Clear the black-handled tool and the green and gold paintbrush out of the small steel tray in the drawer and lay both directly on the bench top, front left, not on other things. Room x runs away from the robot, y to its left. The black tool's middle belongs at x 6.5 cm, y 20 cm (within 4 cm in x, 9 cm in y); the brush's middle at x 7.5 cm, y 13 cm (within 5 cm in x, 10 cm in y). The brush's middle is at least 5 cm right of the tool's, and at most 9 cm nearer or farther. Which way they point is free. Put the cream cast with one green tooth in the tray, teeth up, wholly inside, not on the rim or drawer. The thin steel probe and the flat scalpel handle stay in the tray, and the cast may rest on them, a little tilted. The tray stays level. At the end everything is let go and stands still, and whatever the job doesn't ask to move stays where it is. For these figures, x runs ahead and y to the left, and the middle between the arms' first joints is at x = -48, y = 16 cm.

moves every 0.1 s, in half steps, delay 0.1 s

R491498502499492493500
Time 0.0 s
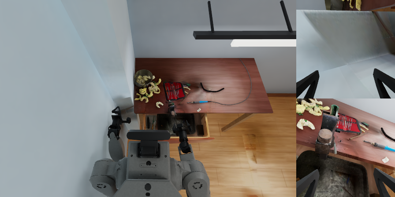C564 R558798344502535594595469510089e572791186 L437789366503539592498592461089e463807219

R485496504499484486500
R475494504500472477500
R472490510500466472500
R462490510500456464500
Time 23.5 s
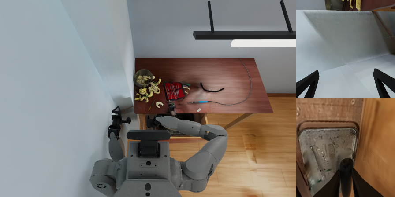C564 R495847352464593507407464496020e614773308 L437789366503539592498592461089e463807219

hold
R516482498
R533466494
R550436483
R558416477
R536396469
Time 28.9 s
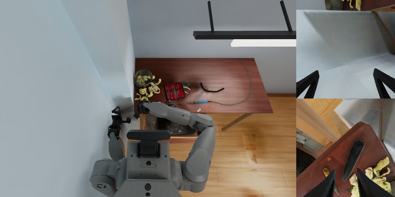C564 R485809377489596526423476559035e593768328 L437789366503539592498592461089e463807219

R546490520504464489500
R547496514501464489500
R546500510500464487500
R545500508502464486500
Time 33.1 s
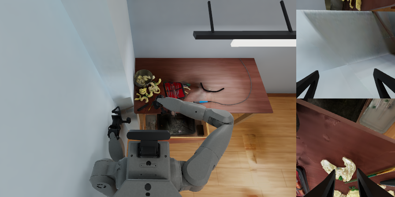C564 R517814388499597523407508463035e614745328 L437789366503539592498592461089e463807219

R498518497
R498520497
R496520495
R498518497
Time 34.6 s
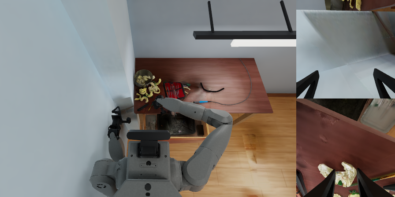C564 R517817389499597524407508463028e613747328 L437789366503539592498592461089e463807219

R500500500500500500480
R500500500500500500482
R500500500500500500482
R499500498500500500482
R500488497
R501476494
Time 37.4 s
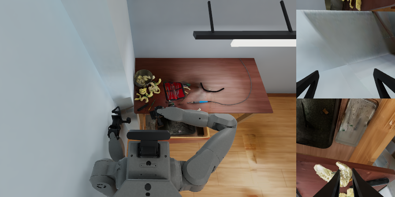C564 R508809361488597520405494470019e619748321 L437789366503539592498592461089e463807219

R480538455496508511490
R477550439493508513490
R478564453491506515490
R484572482494506512490
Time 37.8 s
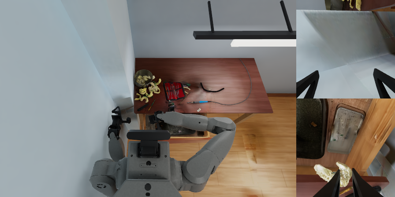C564 R504815352481597517405486474019e619755317 L437789366503539592498592461089e463807219

R490580497495508509490
R495554497497506505490e494536477
R489552496497504505490e488538479
R482562499498502507490
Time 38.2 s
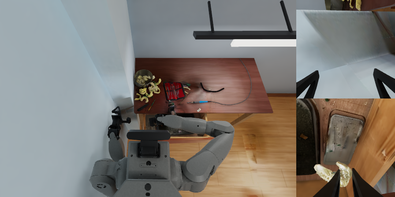C564 R503828351476596516404480479019e619761312 L437789366503539592498592461089e463807219

R482562504497502505490
R484560505
R482556506
R479550506
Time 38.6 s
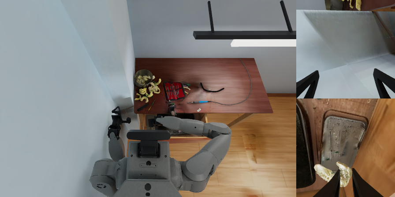C564 R501838353474595516405477480019e616767311 L437789366503539592498592461089e463807219

R486536501e483528491
R487528503e484526490
R488528502
R488526502
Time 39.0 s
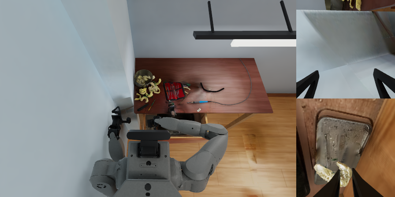C564 R499846354474595515405477481019e613771310 L437789366503539592498592461089e463807219

R490520503
R491516502
R493512501
R493514498
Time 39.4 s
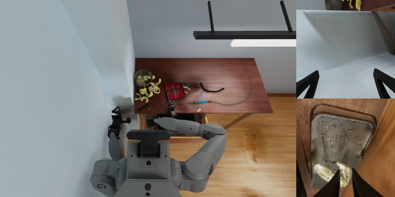C564 R498849355474595516405477481019e611773310 L437789366503539592498592461089e463807219

R495518497
R496518498
R498512497500500500514
R498508497500500500511e497510492
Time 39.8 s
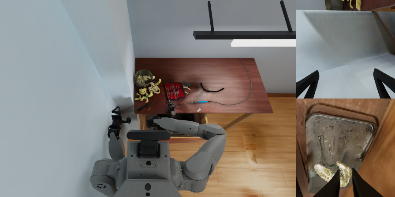C564 R497851355473595516405477481019e611774310 L437789366503539592498592461089e463807219

R498504497500500500510
R496504495
hold
hold
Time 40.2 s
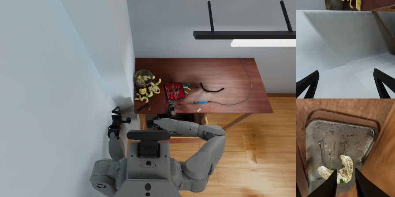C564 R497852354474595515405477481029e610775309 L437789366503539592498592461089e463807219

hold
hold
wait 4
R500486500
R501472502
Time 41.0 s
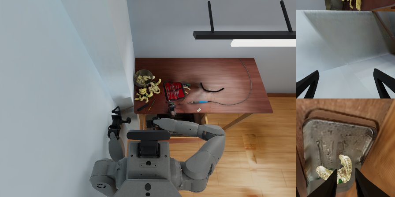C564 R497852355474595516405477481029e610775309 L437789366503539592498592461089e463807219

R508454497
R513442490
R527420492
R533402494
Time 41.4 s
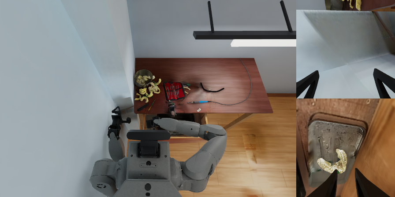C564 R497844352474595515405477480029e613772309 L437789366503539592498592461089e463807219

R529390505
R526388517e532462502
R518394519502506496519e513472513
R509402511498512491519
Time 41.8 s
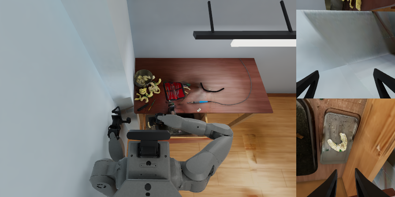C564 R503823354474595515404477482033e618765310 L437789366503539592498592461089e463807219

R499412498496518485540
R488412497498522484531
R482426499500516490531
R483444498499510493516
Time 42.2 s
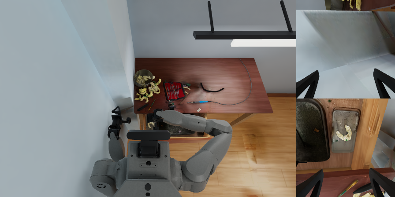C564 R504807354487598515401488496078e616762316 L437789366503539592498592461089e463807219

R493474498499506496508
R497490500e500482513
R497496500e503484508
R501496502
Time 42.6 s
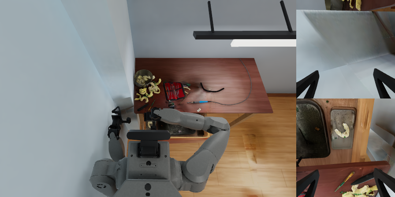C564 R502802353490598515400490499089e612760320 L437789366503539592498592461089e463807219

R504496502
hold
hold
hold
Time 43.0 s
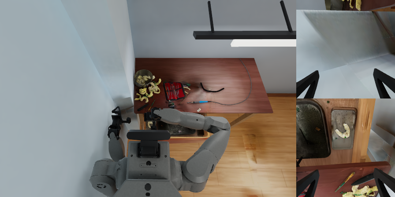C564 R502802353491598515400491499089e613759321 L437789366503539592498592461089e463807219

hold
hold
hold
hold
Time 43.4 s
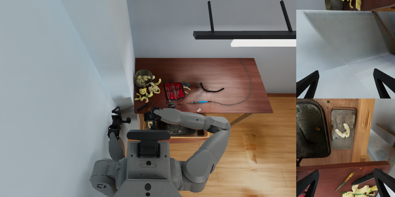C564 R502802354490598515400491499089e613759321 L437789366503539592498592461089e463807219

hold
hold
hold
hold
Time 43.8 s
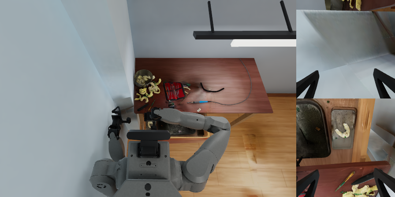C564 R502802354490598515400490499089e613759321 L437789366503539592498592461089e463807219

hold
hold
hold
hold
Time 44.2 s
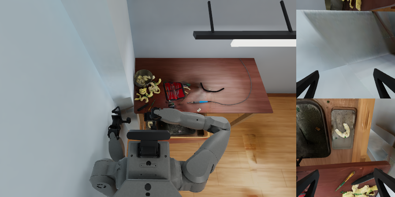C564 R502802354490598515400490499089e613759321 L437789366503539592498592461089e463807219

hold
hold
hold
hold
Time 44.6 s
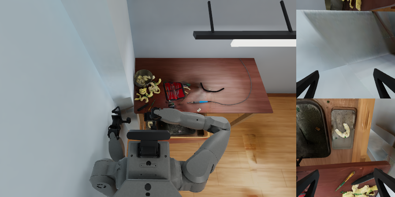C564 R502802354490598515400490499089e613759321 L437789366503539592498592461089e463807219

done
